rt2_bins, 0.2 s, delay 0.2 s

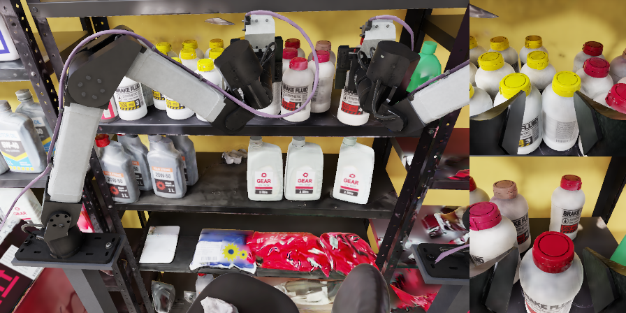R 369 -227 139, 99 -8 12, -9 -99 5, 75. L 360 20 168, 98 4 20, 4 -100 2, 57. Camera -411 2 450, 80 9 -59, 8 -100 -4

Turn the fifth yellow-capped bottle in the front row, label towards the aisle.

0 128 130 128 128 128 114 32 138 124 128 126 126 126 74
